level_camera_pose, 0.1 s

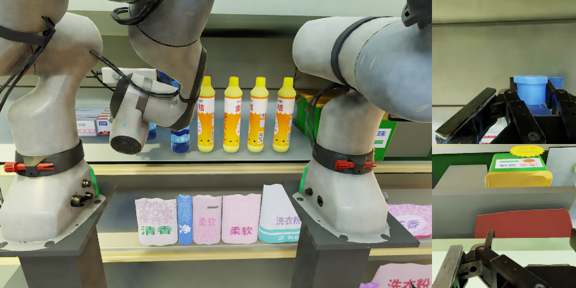R 482 -42 699, -1 86 50, -100 1 -4, 88. L -226 142 898, -8 -31 95, 100 1 9, 34. Camera 369, 1 38 92, 100 -2 0
R620489425499586550400501496088 L443536475492469595600501509034

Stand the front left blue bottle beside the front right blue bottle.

L448537464486469594599500514000
